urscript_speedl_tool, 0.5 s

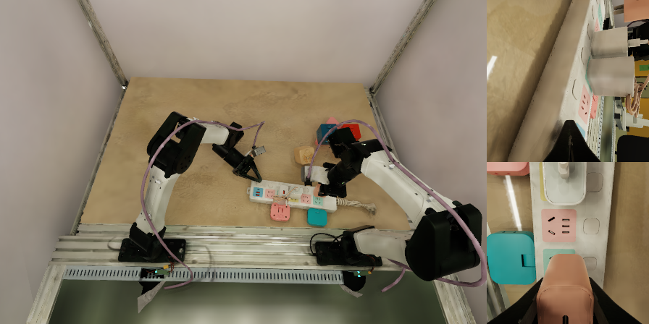R 270 744 335, -18 98 2, 13 0 99, 27. L 73 799 400, 76 37 -53, 19 -91 -37, 0. Camera 838, 2 86 51, 100 -2 0

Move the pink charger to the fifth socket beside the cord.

speedl(in_tool([0.001, 0.001, 0.000, -0.01, 0.00, 0.00]), a=5) # right
rq_move(255) # right
speedl(in_tool([0.000, 0.000, 0.000, 0.00, -0.01, 0.00]), a=5) # left
rq_move(255) # left
